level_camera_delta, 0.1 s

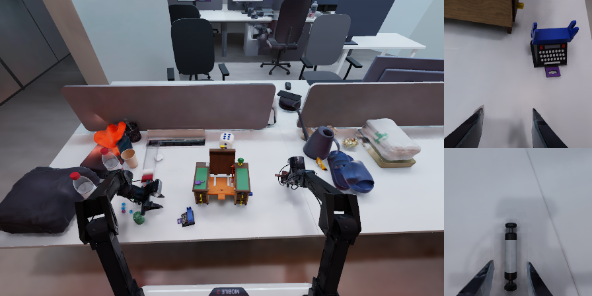R 361 827 570, 15 84 52, 97 -1 -26, 32. L -270 798 427, 71 70 7, 12 -3 -99, 49. Camera 865, 1 72 69, 100 -1 0

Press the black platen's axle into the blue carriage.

R501508506501500500501 L500500500500500500501
